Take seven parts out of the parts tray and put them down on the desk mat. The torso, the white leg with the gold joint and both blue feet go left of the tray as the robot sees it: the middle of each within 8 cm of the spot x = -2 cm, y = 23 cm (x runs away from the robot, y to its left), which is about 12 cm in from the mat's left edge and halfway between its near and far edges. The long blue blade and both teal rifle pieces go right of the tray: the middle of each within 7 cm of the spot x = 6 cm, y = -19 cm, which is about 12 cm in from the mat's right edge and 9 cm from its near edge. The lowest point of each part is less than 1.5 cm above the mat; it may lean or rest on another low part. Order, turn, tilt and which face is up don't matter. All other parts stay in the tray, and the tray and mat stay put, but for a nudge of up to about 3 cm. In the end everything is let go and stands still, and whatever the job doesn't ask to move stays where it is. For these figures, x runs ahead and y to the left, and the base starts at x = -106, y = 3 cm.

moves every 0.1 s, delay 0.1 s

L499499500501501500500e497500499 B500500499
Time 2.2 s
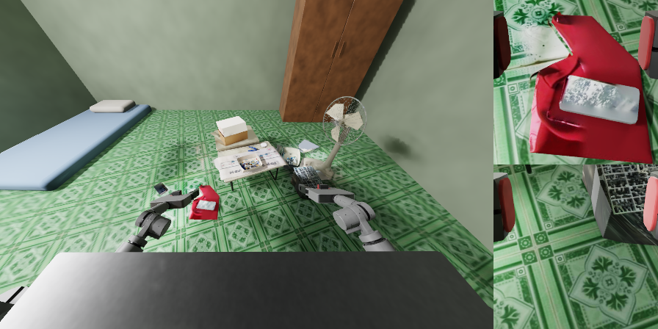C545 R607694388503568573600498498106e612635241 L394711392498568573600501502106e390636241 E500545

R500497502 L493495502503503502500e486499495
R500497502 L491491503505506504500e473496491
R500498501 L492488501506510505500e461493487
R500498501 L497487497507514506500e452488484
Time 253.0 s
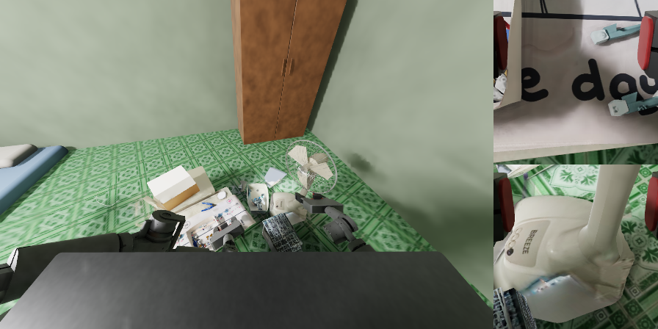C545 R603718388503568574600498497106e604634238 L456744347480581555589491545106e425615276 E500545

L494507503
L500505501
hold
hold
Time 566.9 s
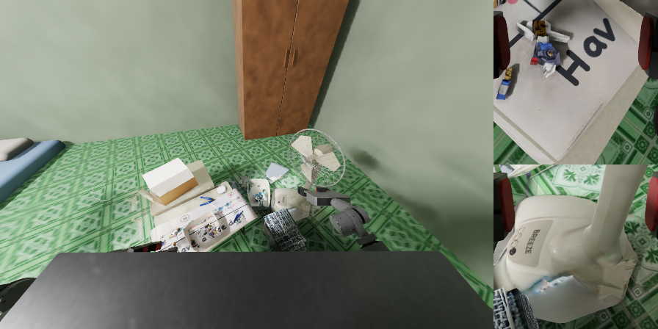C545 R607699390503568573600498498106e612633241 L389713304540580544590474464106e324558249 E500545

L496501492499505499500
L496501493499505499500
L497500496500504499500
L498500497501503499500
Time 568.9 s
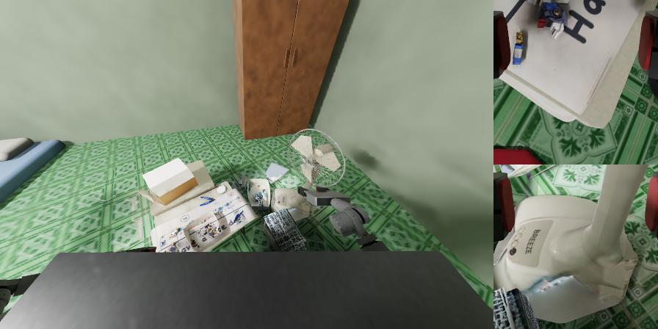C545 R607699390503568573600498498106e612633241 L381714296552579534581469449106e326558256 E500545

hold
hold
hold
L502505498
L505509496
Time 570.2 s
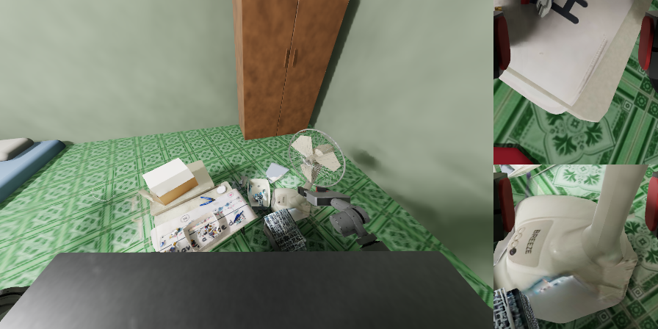C545 R607699390503568573600498498106e612633241 L385722291552579534581469450106e327566257 E500545

L502502504
L504501506
L505501506
L504500506
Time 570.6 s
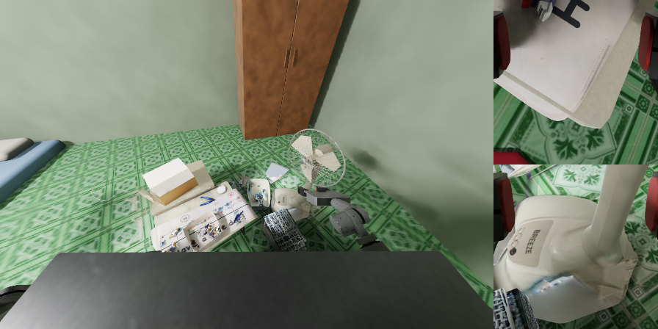C545 R607699390503568573600498498106e612633241 L386723293552579534581469449106e327568258 E500545

L503500506
L504500506
L503500503
L502500502
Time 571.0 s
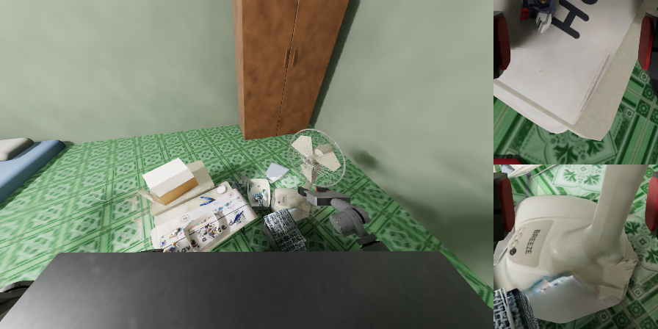C545 R607699390503568573600498498106e612633241 L387723295552578534580469449106e328568259 E500545

L503500504
L502500503
hold
L501500501
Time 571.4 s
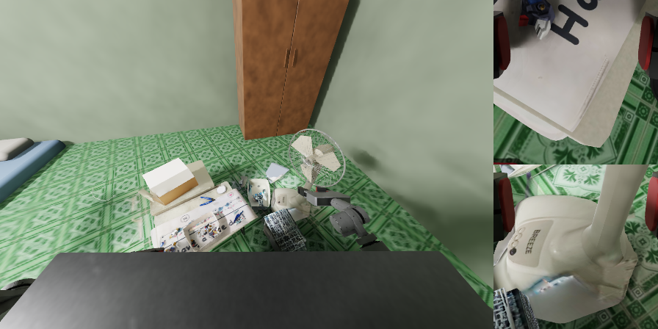C545 R607699390503568573600498498106e612633241 L388723297552578534580469449106e328568259 E500545

L500499500
L499497498
L498492497
L498488497
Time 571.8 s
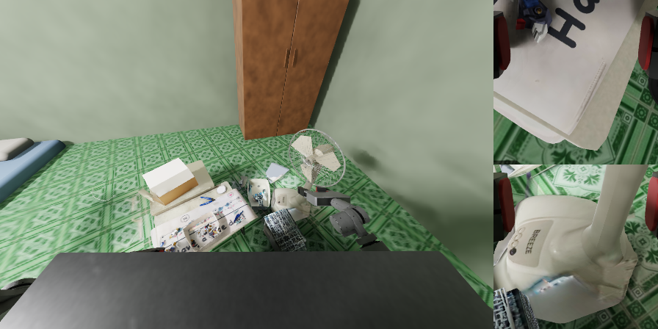C545 R607699390503568573600498498106e612633241 L389722297552578534580469449106e327567259 E500545

L498491498
L499496500
hold
hold
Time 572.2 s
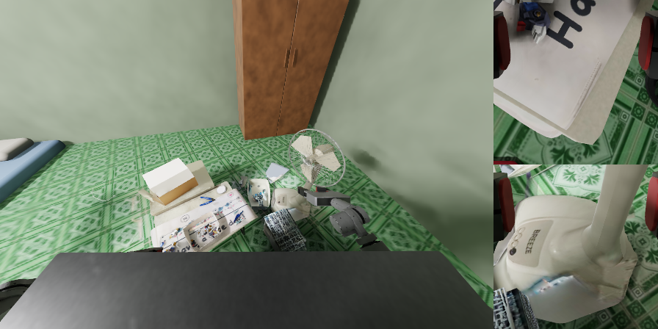C545 R607699390503568573600498498106e612633241 L388719296552578534580469449106e326563257 E500545

hold
L500494500
L500488500
L500487500
L498487499500501501500
L496486499
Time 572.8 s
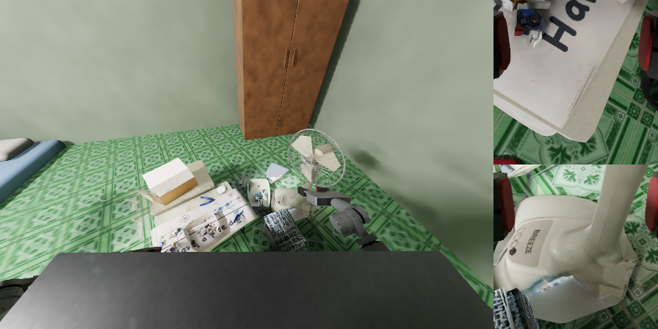C545 R607699390503568573600498498106e612633241 L388715296552578534580469449106e325559255 E500545

L496486500501500502500
L496487499
L496487498501500501500
L496486499502500502500
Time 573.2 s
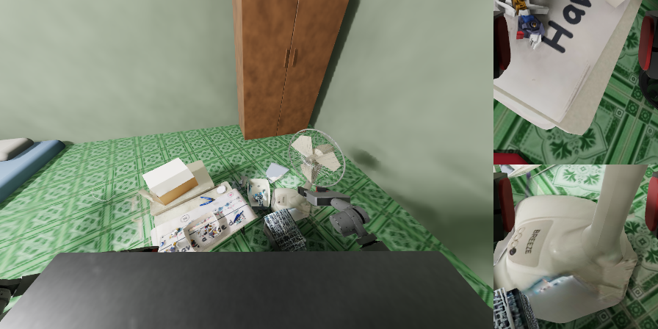C545 R607699390503568573600498498106e612633241 L386709295550579534581471449106e324553249 E500545

L496488498e498489475
L494489497502500503500
L493489496502501504500
L491491494502500504500
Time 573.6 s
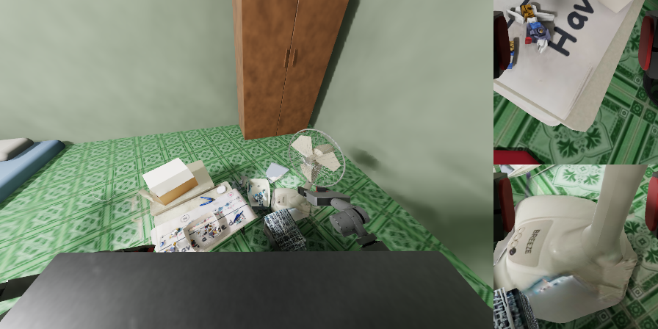C545 R607699390503568573600498498106e612633241 L384704294548580536582475448106e324548240 E500545

L491491495503500504500
L491490495502500503500
L491490495502500503500
L492490496503500504500
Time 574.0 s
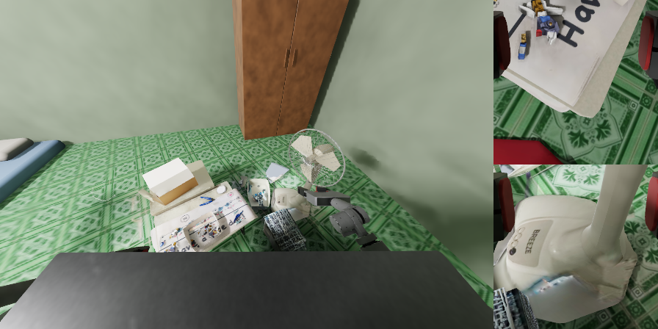C545 R607699390503568573600498498106e612633241 L381699291544581539583481447106e324544231 E500545

L492491495503500504500
L491490495502500504500e505487489
L491490495502500504500e505487492
L494497493
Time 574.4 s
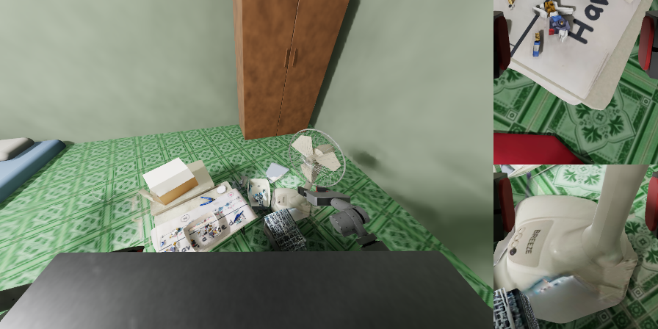C545 R607699390503568573600498498106e612633241 L378695290539582542583488446106e326539224 E500545

L498500497
hold
hold
hold
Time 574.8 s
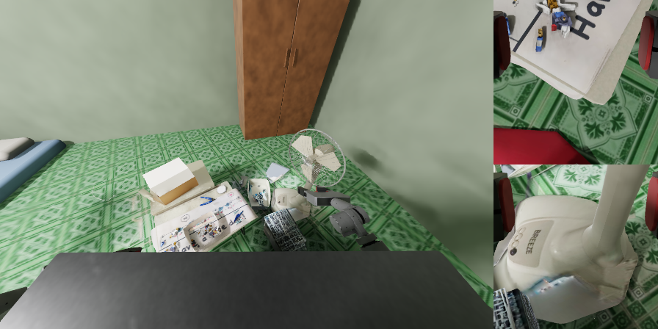C545 R607699390503568573600498498106e612633241 L377694289538582543584489447106e327538222 E500545

hold
hold
hold
hold
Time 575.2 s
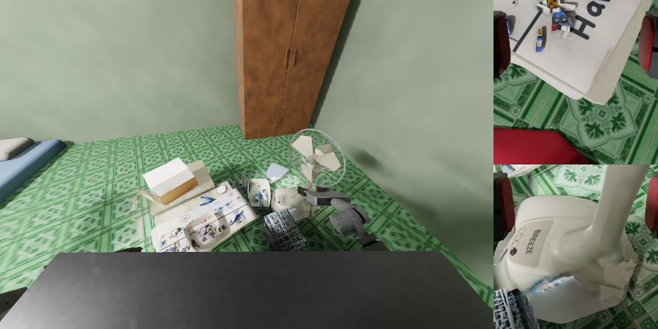C545 R607699390503568573600498498106e612633241 L377694289538582543584489447106e327538222 E500545

hold
hold
hold
hold
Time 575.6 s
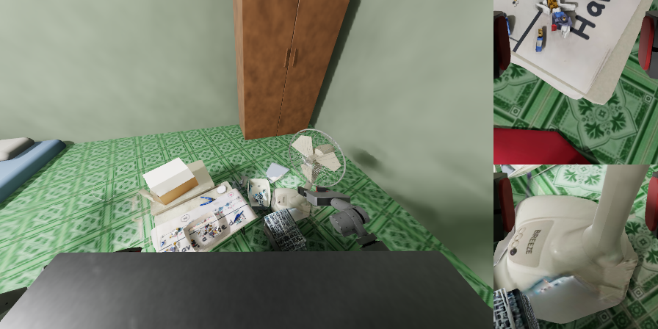C545 R607699390503568573600498498106e612633241 L377694289538582543584489447106e327538222 E500545

hold
hold
hold
hold
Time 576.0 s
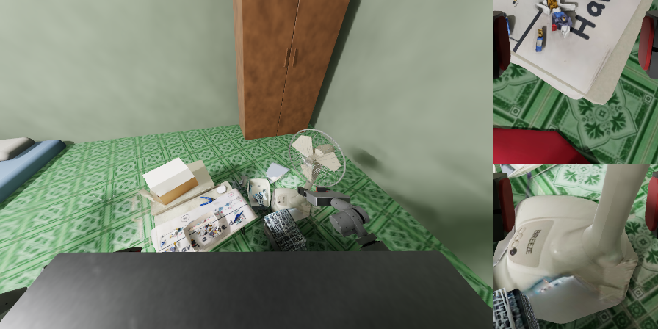C545 R607699390503568573600498498106e612633241 L377694289538582543584489447106e327538222 E500545

done
